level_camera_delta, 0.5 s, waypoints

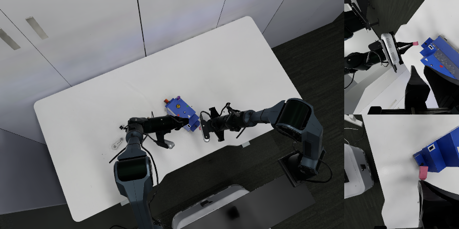R 190 1142 263, -28 95 13, -28 -21 94, 4. L 73 1047 262, 82 52 26, -58 76 30, 25. Camera 1229, 2 96 27, 100 -2 0

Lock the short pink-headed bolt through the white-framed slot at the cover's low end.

R466457516519493523496 L501501502501501500501
